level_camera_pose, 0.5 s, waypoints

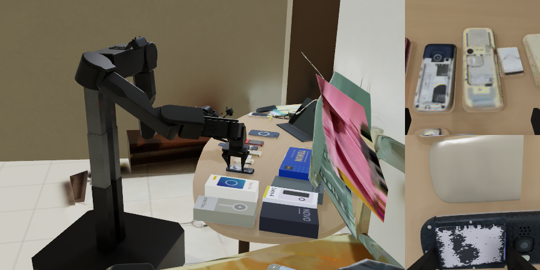R 140 762 1711, 3 99 11, 94 1 -35, 56. L 137 726 1953, 73 62 -30, -37 -2 -93, 99. Camera 790, 0 34 94, 100 0 0
R535690678503599511594501465056 L534681738573562470463498407099

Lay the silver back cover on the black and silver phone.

R535690678504599510594500465062 L534681739
